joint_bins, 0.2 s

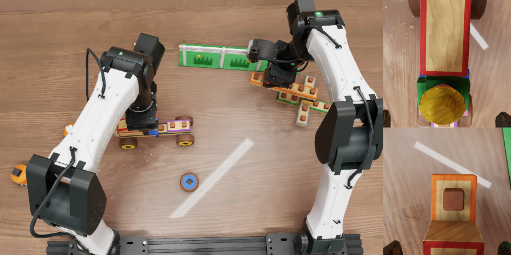R joints 3 126 113 -75 -17 -70, 444 -182 112, 6 26 -96, 96 -29 -2, 58. L joints -19 103 90 -78 -1 -111, 316 145 152, 0 0 -100, 100 4 0, 66. Camera 20 38 903, 33 -1 -94, -2 -100 0

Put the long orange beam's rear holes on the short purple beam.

129 129 124 134 128 129 156 128 128 128 128 128 128 180
